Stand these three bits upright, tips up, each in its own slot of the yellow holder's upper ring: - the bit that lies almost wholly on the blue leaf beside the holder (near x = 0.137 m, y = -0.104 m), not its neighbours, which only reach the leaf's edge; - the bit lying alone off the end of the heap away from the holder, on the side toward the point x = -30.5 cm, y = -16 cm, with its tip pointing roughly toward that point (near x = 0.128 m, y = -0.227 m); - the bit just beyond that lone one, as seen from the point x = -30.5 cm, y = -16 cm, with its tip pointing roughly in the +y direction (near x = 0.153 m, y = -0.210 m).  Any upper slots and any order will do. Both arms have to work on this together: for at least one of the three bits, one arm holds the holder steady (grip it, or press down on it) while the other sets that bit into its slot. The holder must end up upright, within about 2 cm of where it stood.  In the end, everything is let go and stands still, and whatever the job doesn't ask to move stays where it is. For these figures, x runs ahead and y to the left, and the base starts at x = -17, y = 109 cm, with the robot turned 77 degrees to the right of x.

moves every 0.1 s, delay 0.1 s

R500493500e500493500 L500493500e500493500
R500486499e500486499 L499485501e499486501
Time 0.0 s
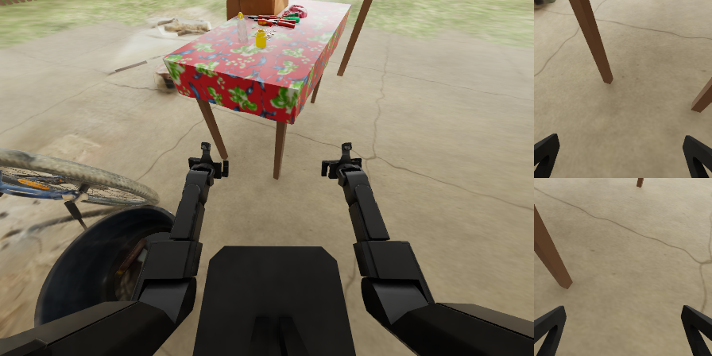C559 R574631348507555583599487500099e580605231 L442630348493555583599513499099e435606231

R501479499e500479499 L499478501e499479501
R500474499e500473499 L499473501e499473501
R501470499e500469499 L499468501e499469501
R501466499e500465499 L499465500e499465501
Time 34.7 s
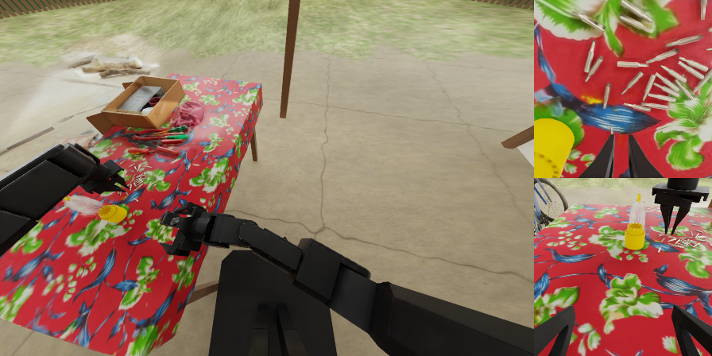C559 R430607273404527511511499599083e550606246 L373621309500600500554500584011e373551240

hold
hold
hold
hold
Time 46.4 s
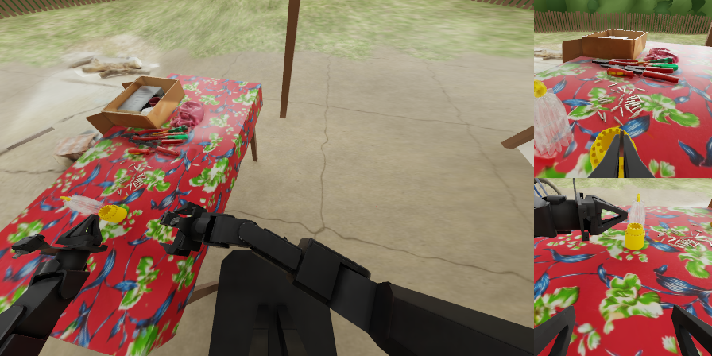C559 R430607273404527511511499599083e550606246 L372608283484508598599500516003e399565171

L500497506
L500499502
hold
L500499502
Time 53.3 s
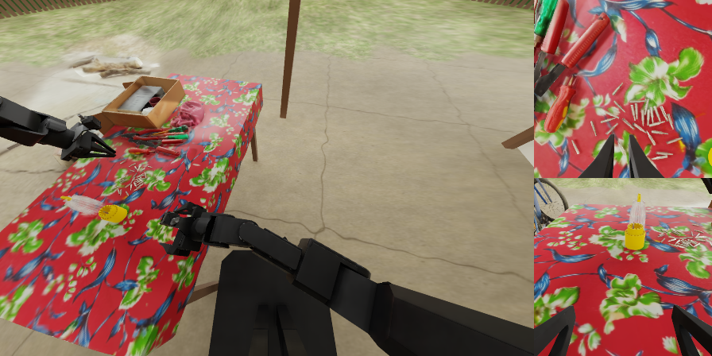C559 R430607273404527511511499599083e550606246 L371599333531593520531511405011e375534259

L500503501493534515500
L504505500494533512500
L508507502495532510500
L512509503497533508500
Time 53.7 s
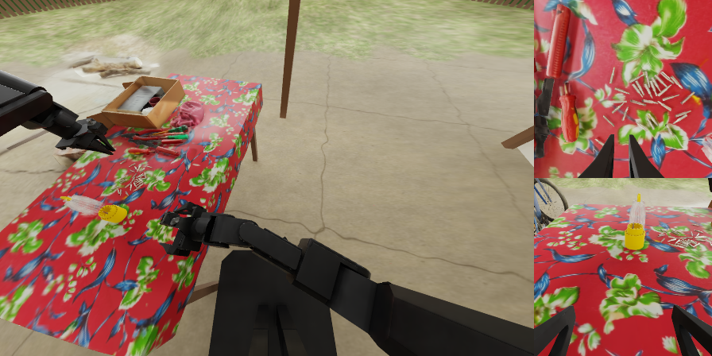C559 R430607273404527511511499599083e550606246 L367600333517599503484505401011e378522269

L512507505498533506500
L510508502499533504500
L510508502500532503500
L509509499500532502500
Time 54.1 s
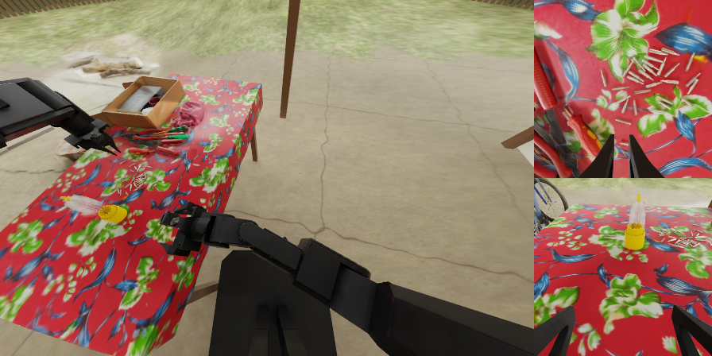C559 R430607273404527511511499599083e550606246 L368603336508600497441502420011e379520271

L508509498501532501500
L503508495501531501500
L502509493501531501500
L502511493501531501500
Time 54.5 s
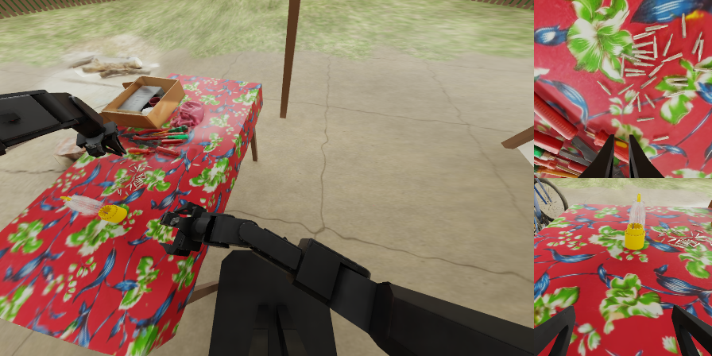C559 R430607273404527511511499599083e550606246 L370606337503600498410502457011e379520271

L503513493500531501500
L501513493500530501500
L497514492500529501500
L495520491499525502500
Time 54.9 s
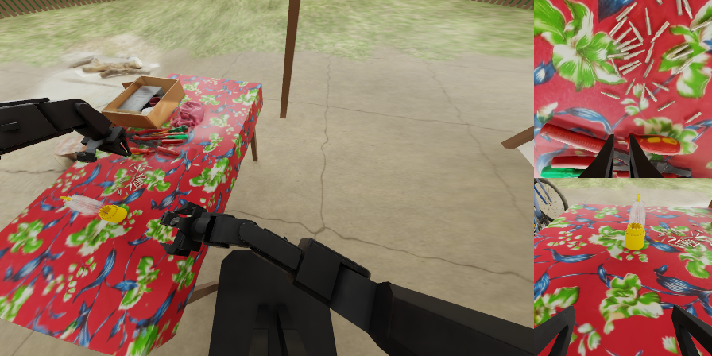C559 R430607273404527511511499599083e550606246 L372608338502600501400502505011e379520271

L495526491499521502500
L499533493498519501500
L502536495497518500500
L501525495497509500500
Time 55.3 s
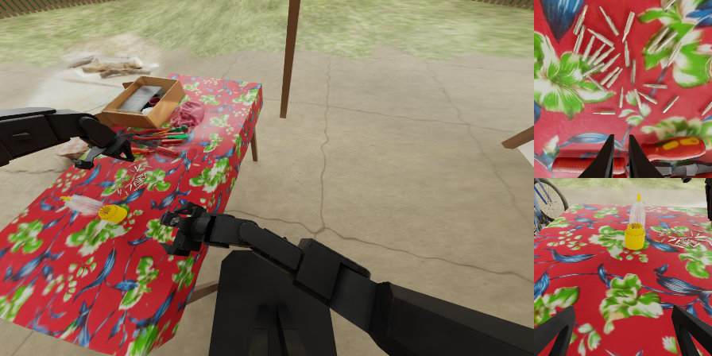C559 R430607273404527511511499599083e550606246 L371617337501600502407500536011e381523273

L498512494
L499504495
L499504495
L500504495
L500504495
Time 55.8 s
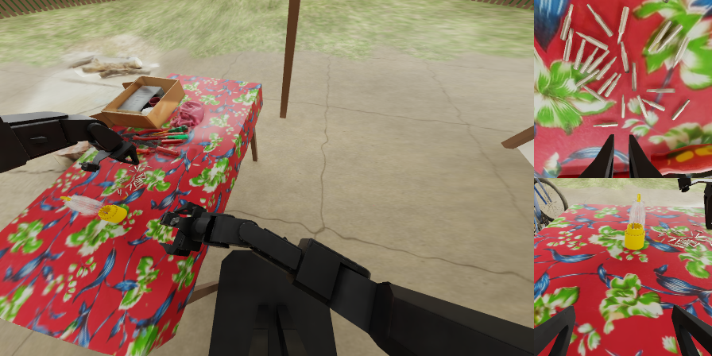C559 R430607273404527511511499599083e550606246 L371619337500600501407500537011e383525276

L501504495
L501503496
L501501498
hold
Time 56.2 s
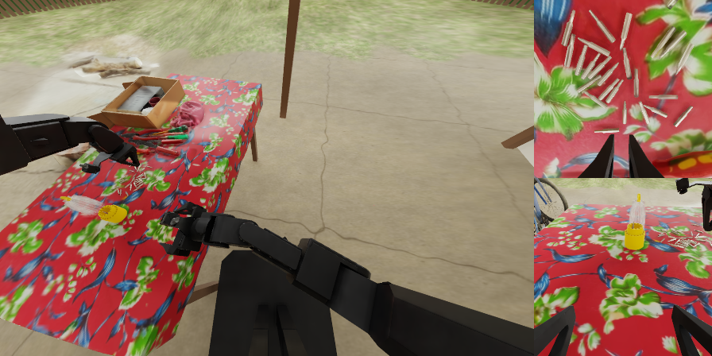C559 R430607273404527511511499599083e550606246 L371621336500600500407500537011e383526276

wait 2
L499505498
L497509497
L497508498
L497506500
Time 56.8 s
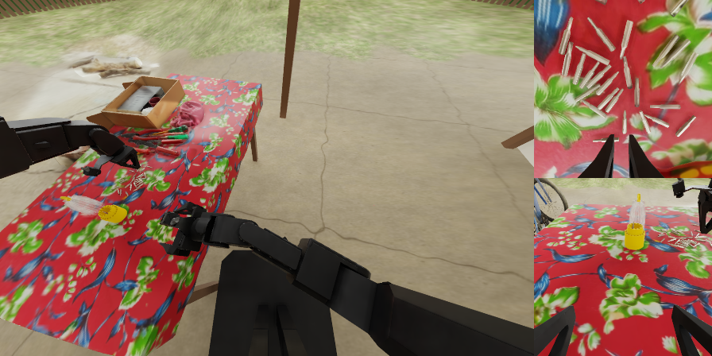C559 R430607273404527511511499599083e550606246 L369623334500600500407501536011e383527276

L501505503
L501508501
L501506502
L501505502
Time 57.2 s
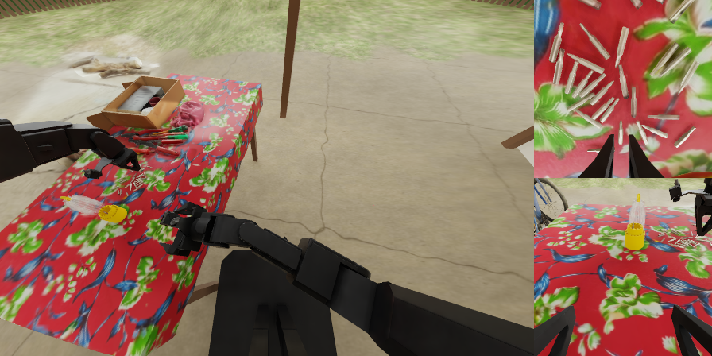C559 R430607273404527511511499599083e550606246 L369626334501600500406501535011e383529277

L501504502
L502505502
L502505502
L502503502
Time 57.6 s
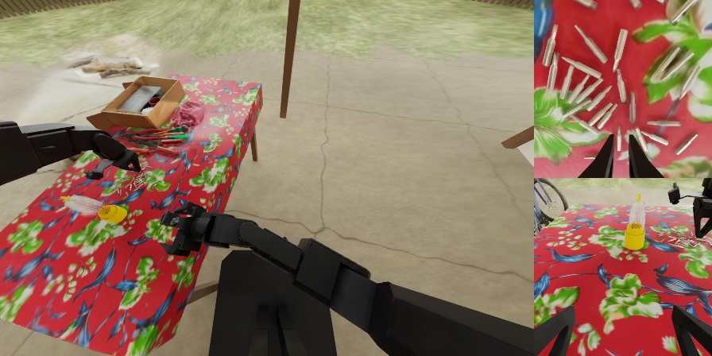C559 R430607273404527511511499599083e550606246 L369627334501600500406501535011e384530277

L502501502
L502501502
L502501502
L502501502
hold
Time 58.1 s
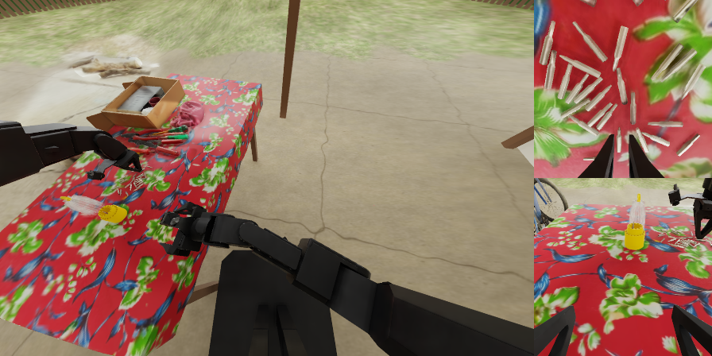C559 R430607273404527511511499599083e550606246 L369628334501600500407501536011e385530278

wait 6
L501500500
hold
L501500500
L501501500
hold
L500502500
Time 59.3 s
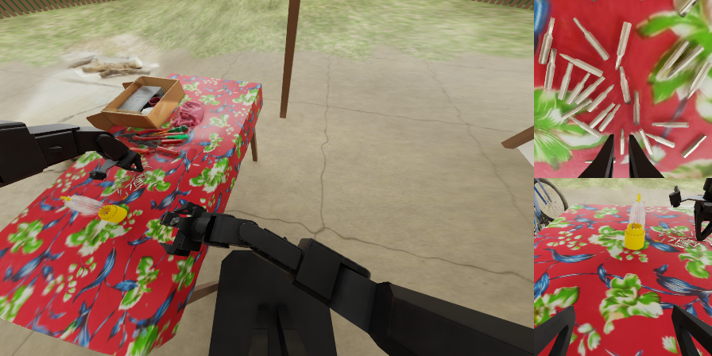C559 R430607273404527511511499599083e550606246 L370629334501600500407501536011e385531278

hold
L499501500
L499501500
hold
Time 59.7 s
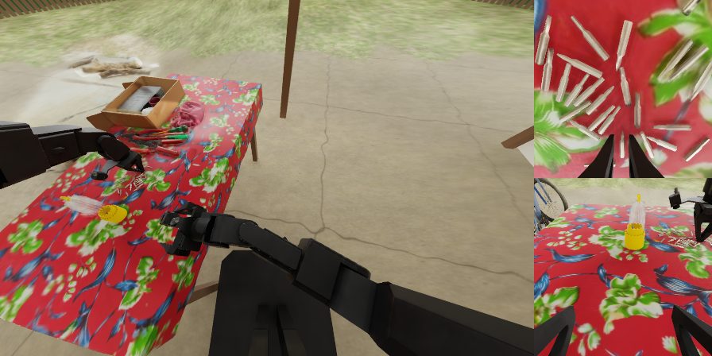C559 R430607273404527511511499599083e550606246 L370630334501600500407501536011e386532279

hold
hold
hold
L500499500500500500488
L500499500500500500488
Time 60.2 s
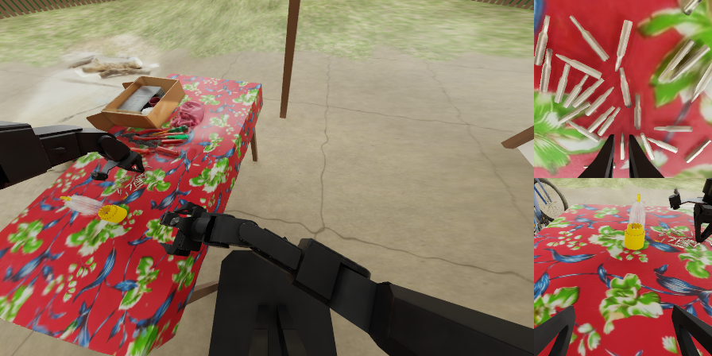C559 R430607273404527511511499599083e550606246 L369630334501600500407500536003e386532279

hold
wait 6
L500484500
L500469499500499500497
L501458498501488499497
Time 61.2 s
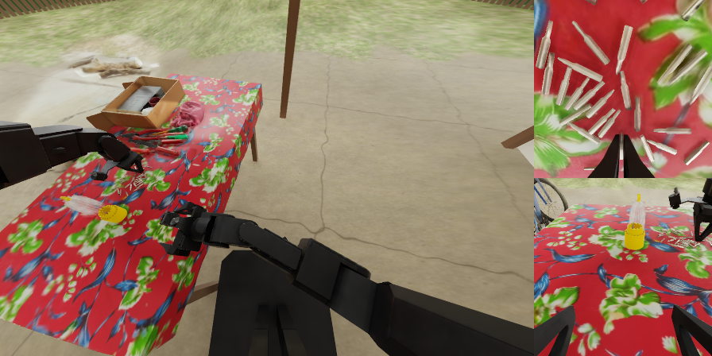C559 R430607273404527511511499599083e550606246 L369628332499600497407500536003e384529277

L500451500504478499497
L506458497503475497497
L512464495502473495497
L511470495502472496497
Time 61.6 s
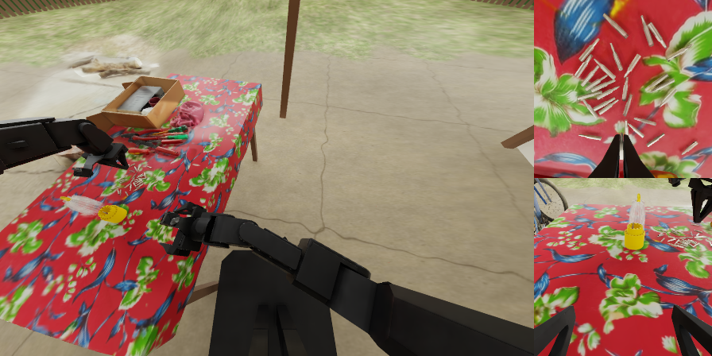C559 R430607273404527511511499599083e550606246 L367614328499600495401499489003e377522267

L509473493502471496497
L506476491501471496497
L506476492501471496497
L505475493501470496497
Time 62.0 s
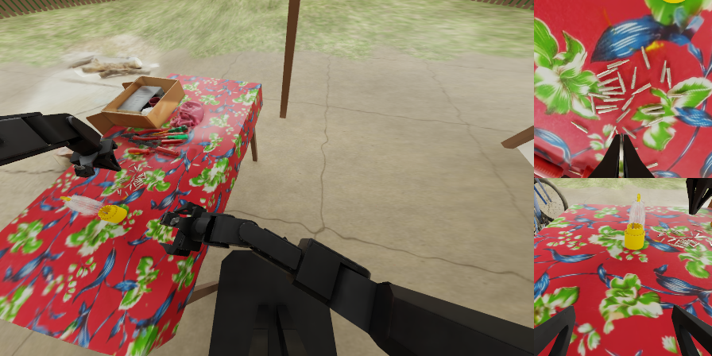C559 R430607273404527511511499599083e550606246 L367610322503600492414499449003e374519262

L505475494502470496497
L503476494502471496497
L502476493501470496497
L501477492502470496497
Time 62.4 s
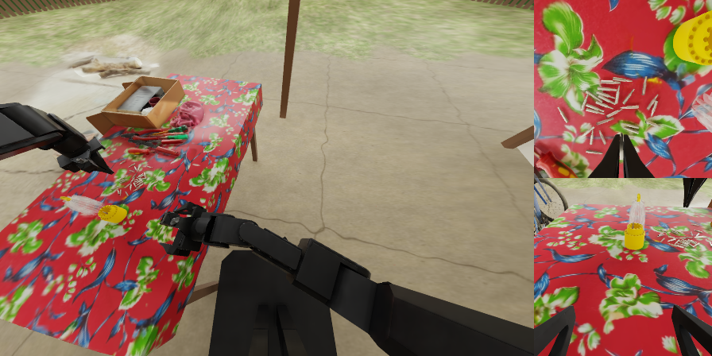C559 R430607273404527511511499599083e550606246 L368605316510599492447499415003e372518257

L501478491503471494497
L499481488503471492497
L497487483502471492497
L494488482504471491497
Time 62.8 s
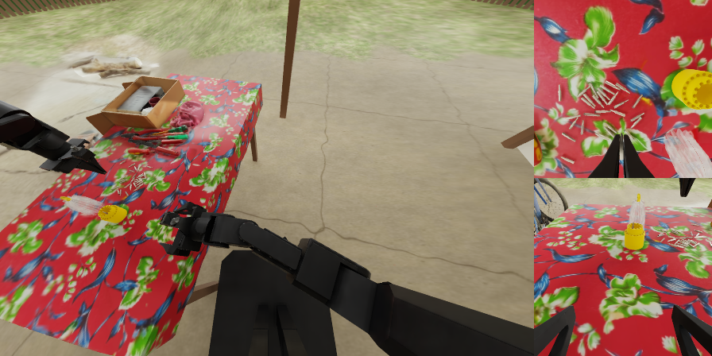C559 R430607273404527511511499599083e550606246 L370601312523597500488503401003e370517249

L491487483506470490497
L484489479506469490497
L484490477506469489497
L483491475506470489497
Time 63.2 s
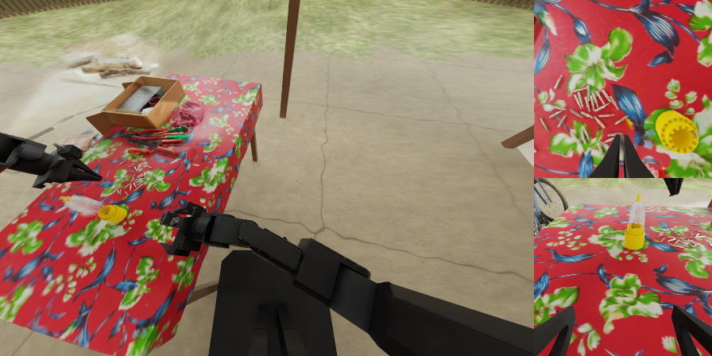C559 R430607273404527511511499599083e550606246 L371598305539589525538509408003e367513236

L485492475506471489497
L490496471505472488497
L498499469504475487497
L502501470507478487497
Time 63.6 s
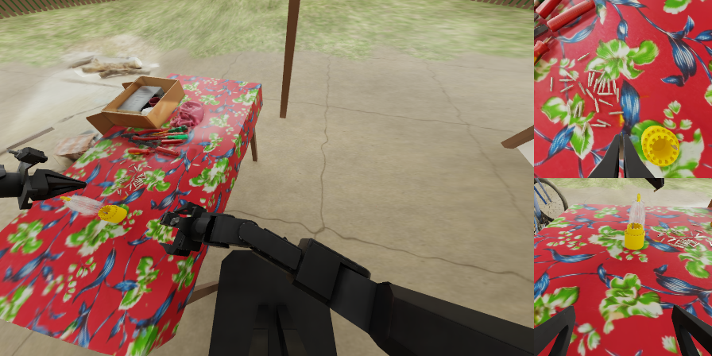C559 R430607273404527511511499599083e550606246 L366597298538579548572507431003e367506227

L503500474510480486497
L506504472513483485497
L504506477517485487497e500497509
L505510478520488486497e499510516
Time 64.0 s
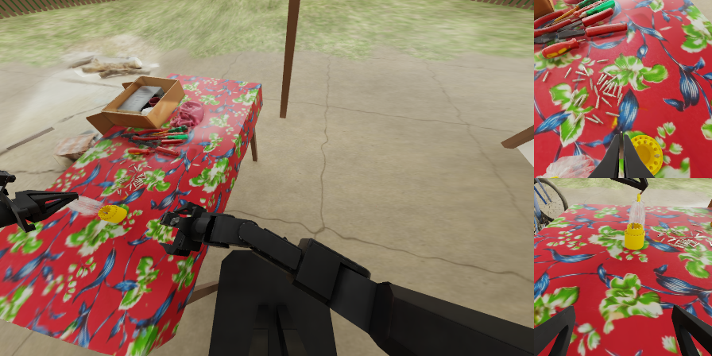C559 R430607273404527511511499599083e550606246 L364598289534551579591504458003e367505227

L505513480522490487497
L506516488524491488497
L503519487522492489497
L498520489515493493497
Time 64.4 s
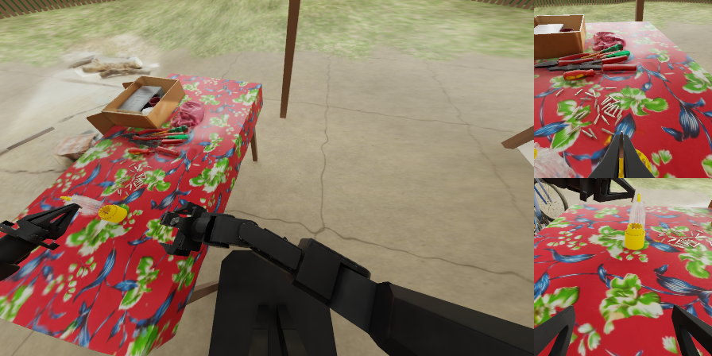C559 R430607273404527511511499599083e550606246 L367601285529516594595500470003e367514234

L496518494509495497497
L495514498506497499497
L496515500
L496509501
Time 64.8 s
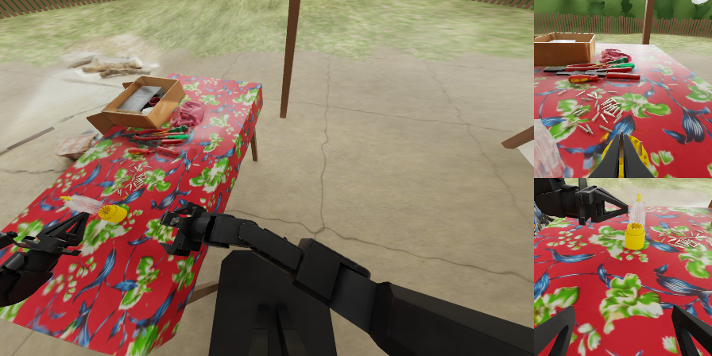C559 R430607273404527511511499599083e550606246 L367609283526507596596499474003e367526238

L496501501
L495496501
L495496500
L496496501
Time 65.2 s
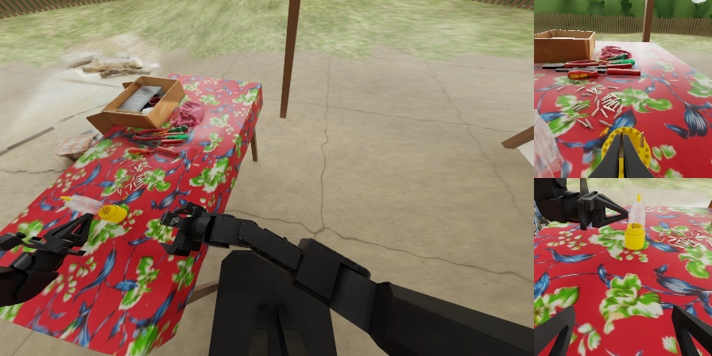C559 R430607273404527511511499599083e550606246 L366610283526507596597499474003e368528239

L497496500
L498497500
L499497500
L499497500
L499498500
L499498500
L499497500
L499498500
L499498500
hold
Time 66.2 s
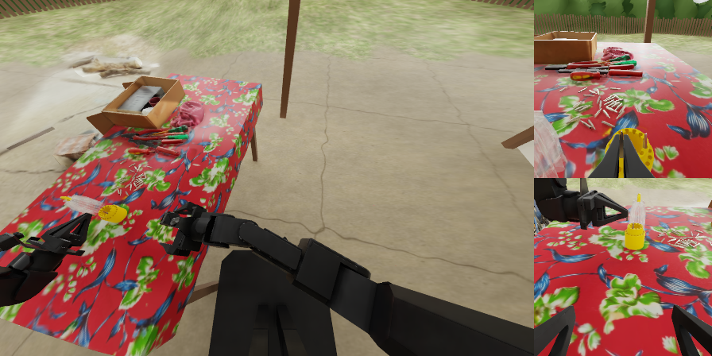C559 R430607273404527511511499599083e550606246 L366610283526506596597499474003e368528239

hold
L500499504
L500500506
L500500508
L500500509
L501500510
L502500510
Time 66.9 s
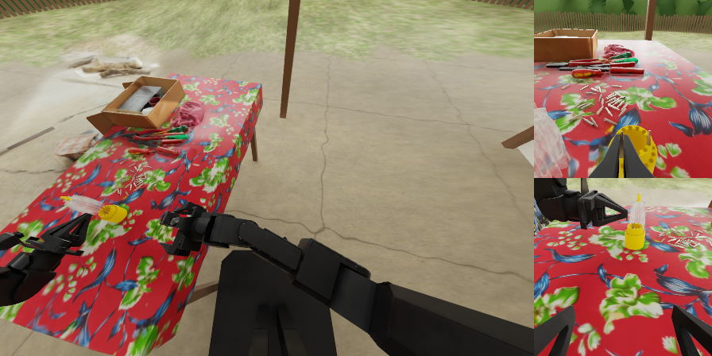C559 R430607273404527511511499599083e550606246 L365611283525509596597500475003e368528239

L503500510
L504500509
L504500509
L504499509
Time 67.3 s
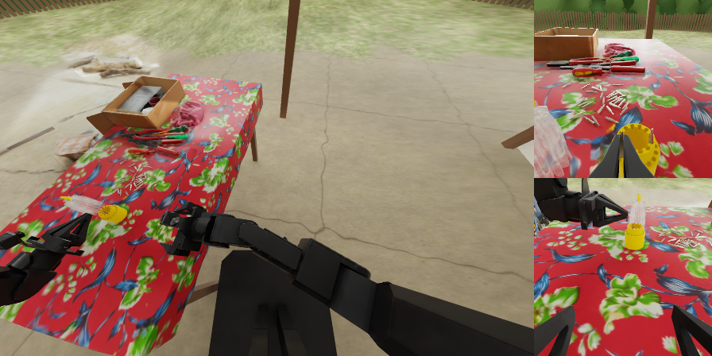C559 R430607273404527511511499599083e550606246 L365611284525509596597500475003e368529239

L504499508
L504499508
L504499508
L503498508
L501497505
L500498503
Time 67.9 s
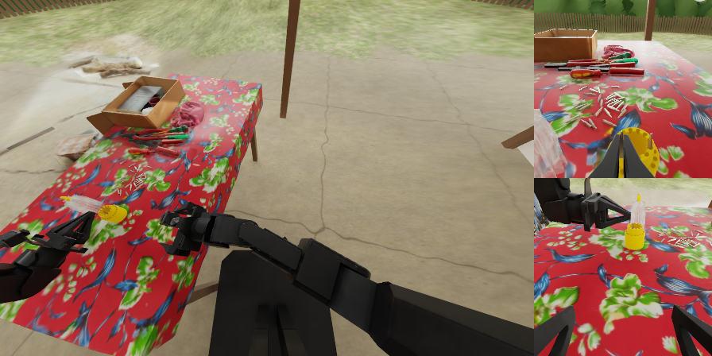C559 R430607273404527511511499599083e550606246 L365611285525507596597500474003e368530240

hold
hold
hold
hold
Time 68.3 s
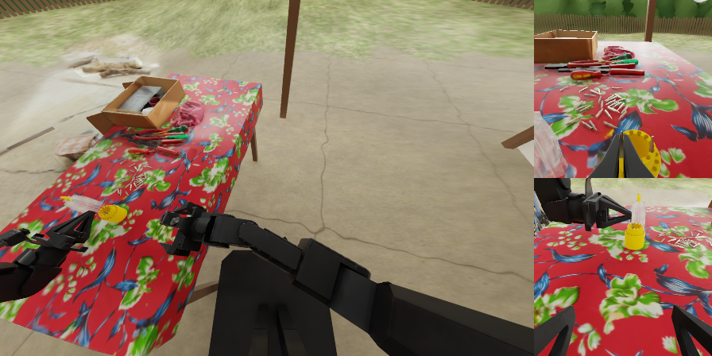C559 R430607273404527511511499599083e550606246 L366611286525507596597500475003e368530240

hold
hold
L501500501
L501500502
L501500502
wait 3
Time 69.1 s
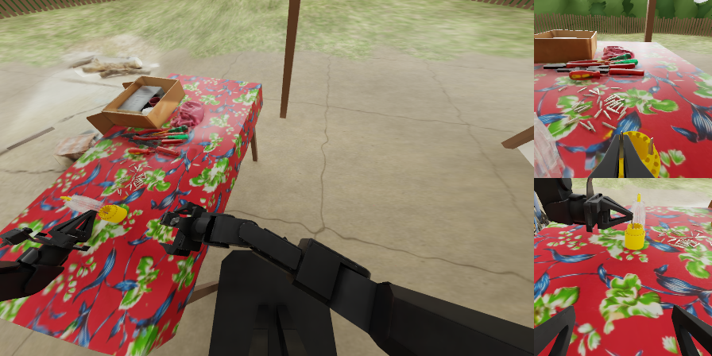C559 R430607273404527511511499599083e550606246 L366612286525507596597500474003e368530240

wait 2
L500500500
L500501500
L500502500
L500502499
L500502499
L500502498
